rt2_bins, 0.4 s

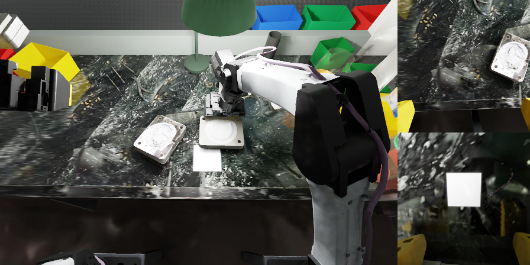R 456 -64 23, 23 8 -97, 3 -100 -8, 74. L 280 291 317, 48 0 -88, -3 -100 -2, 94. Camera 70 8 559, 50 1 -87, 1 -100 -1

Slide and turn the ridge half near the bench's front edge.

0 108 138 130 120 126 175 49 128 128 128 128 128 128 0
